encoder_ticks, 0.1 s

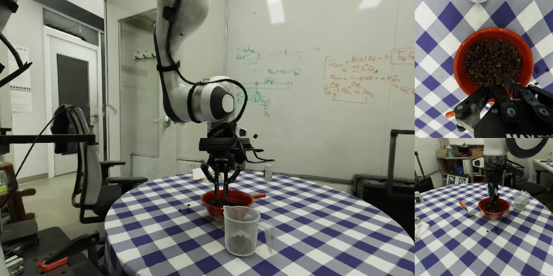R joints -12 27 13 -126 -15 153 -22, 557 17 70, 1 -1 -100, -58 81 -2, 17. Camera 30 -375 298, 76 65 -9, 65 -76 2
1909,2359,2195,618,1872,3783,1802,17

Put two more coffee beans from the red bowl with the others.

1898,2388,2196,638,1873,3785,1766,17
